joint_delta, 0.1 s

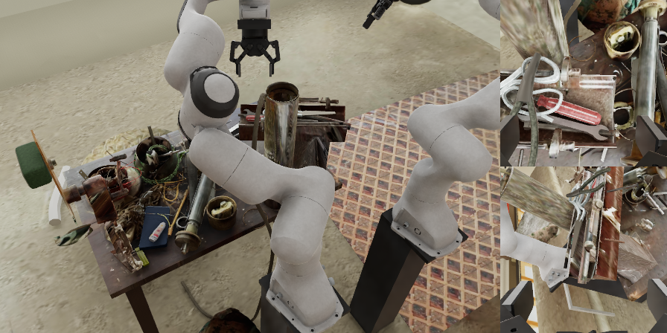R joints -97 58 97 -95 1 74 -83, 450 -332 449, -26 81 -52, 65 -25 -72, 85. L joints -141 -61 77 -84 47 50 108, 469 84 388, -41 23 -88, 52 86 -1, 85. Camera -470 640 1150, 59 -34 -73, -50 -86 -1

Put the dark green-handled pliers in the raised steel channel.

R500500500500500500500501 L509506492494506513483501
